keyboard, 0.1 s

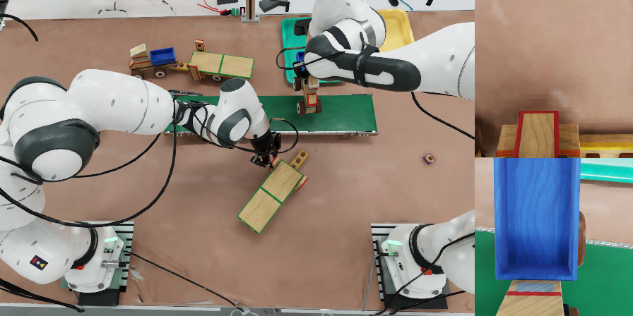R 207 796 528, 4 100 3, 99 -4 9, 32. L 86 936 294, 35 88 -32, 62 4 78, 31. Camera 1024, -4 95 31, 100 4 0

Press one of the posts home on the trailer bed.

R> a15 f1 s6 e1 x32 L> a5 q4 x31
